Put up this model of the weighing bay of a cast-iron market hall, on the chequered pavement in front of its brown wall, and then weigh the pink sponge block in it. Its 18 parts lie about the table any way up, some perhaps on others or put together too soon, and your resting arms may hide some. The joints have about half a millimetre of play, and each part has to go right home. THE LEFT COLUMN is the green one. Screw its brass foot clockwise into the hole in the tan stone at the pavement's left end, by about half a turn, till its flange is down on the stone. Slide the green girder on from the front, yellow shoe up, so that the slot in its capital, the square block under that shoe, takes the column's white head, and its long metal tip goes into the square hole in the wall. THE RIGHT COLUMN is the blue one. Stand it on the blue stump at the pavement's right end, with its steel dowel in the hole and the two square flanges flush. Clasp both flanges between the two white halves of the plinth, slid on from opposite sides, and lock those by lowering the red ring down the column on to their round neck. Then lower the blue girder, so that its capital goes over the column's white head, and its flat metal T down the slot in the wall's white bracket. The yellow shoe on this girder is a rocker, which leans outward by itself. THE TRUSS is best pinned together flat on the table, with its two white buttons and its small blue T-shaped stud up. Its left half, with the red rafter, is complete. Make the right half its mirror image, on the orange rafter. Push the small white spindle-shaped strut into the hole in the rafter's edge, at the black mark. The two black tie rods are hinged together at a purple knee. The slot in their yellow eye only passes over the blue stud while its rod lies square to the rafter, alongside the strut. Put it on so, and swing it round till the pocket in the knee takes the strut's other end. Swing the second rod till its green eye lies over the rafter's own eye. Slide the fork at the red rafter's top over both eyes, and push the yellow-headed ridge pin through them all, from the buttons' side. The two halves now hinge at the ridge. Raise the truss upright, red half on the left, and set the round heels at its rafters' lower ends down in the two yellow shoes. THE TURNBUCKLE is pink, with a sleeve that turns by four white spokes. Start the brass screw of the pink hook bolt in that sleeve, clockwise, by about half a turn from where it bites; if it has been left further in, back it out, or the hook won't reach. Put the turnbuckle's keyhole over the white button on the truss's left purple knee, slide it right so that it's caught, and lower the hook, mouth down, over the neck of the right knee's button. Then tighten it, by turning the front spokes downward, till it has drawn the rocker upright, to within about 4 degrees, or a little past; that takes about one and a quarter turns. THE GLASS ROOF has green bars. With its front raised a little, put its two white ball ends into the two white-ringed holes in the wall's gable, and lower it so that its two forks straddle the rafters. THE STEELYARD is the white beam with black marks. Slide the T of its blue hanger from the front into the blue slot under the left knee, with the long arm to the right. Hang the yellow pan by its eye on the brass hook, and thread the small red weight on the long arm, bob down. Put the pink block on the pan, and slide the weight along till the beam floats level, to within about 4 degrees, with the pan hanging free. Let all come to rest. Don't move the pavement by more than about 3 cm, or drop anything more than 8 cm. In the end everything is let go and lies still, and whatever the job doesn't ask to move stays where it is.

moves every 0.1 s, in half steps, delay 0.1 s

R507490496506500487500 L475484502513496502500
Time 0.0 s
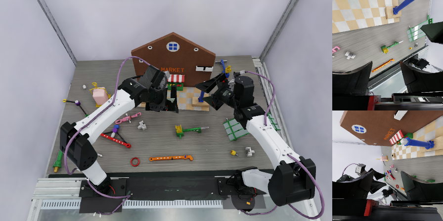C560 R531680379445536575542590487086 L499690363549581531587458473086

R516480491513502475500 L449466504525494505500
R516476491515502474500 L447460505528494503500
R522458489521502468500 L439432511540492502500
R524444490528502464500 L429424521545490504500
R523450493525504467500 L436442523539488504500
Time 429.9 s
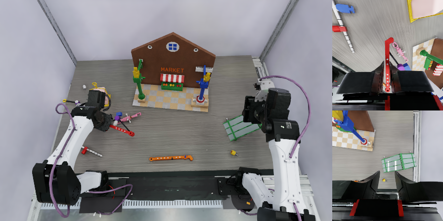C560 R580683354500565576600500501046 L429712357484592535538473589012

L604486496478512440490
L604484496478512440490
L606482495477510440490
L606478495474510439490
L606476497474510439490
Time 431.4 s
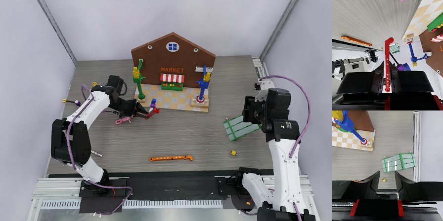C560 R580683354500565576600500501046 L475703364565576501524478595012

L566460498477508455490
L553468495480508462490
L544470494481506466490
L541468495481506468490
L541470495481506468490
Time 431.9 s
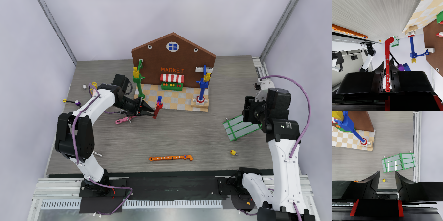C560 R580683354500565576600500501046 L483701365575566495522482596012

L538472494482508470490
L535474493483508472490
L533472491483508472490
L533472491484508471490
L529474491485506473490
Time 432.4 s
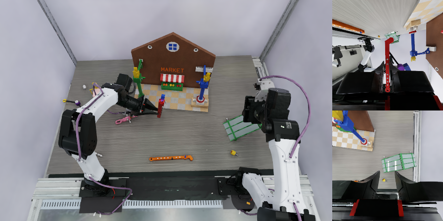C560 R580683354500565576600500501046 L488699366580559491522485596012

L522476491486506477490
L516478491488506481490
L513482489488506483490
L513482489488506483490
L513484487488506483490
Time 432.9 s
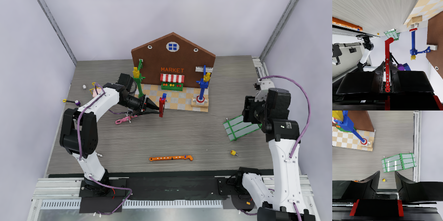C560 R580683354500565576600500501046 L489698366582556490522485596012

L513484487489506485490
L513484487489506485490
L513484487489506485490
L513484487489506485490
L511484488489506485490
L511484488489506485490
L511484488489504485490
L509484489491504486490
L509484489491504486490
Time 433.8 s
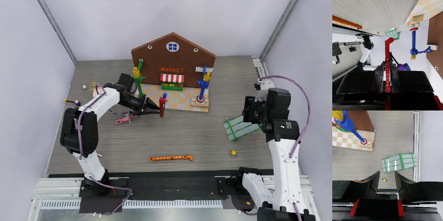C560 R580683354500565576600500501046 L490698366583555489522486597012

L509486489492504488490
L509486489492504488490
L509486489492504488490
L507486489492504488490
L507486489494504487490
L507488489494504489490
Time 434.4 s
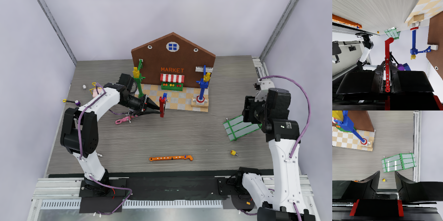C560 R580683354500565576600500501046 L490698366583554488522487597012

L505490490494504489490
L505490490493504492490
L505492490493504492490
L505492490493504492490
L505492490493504492490
L503492491493504492490
L503492491493504492490
L503492491493504492490
L503492491493504492490
L503492491493504492490
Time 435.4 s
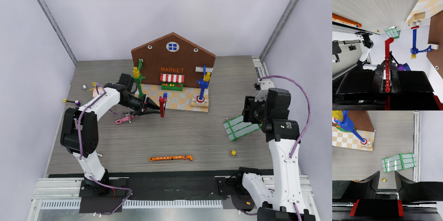C560 R580683354500565576600500501046 L490697366584553488522487597012

L504492492494504494490
L502492493496502495490
L502492493496502495490
L502494493496502495490
L502494493496502495490
L502494493496502495490
L502494493496502495490
L502494493496502495490
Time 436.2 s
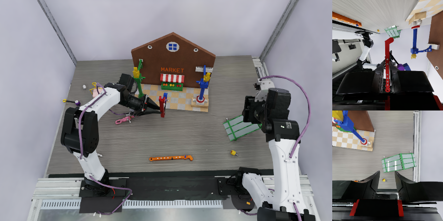C560 R580683354500565576600500501046 L491697365585552487522488597012

L502494493496502495490
L502496493
L500500494
L501502496
L501502496
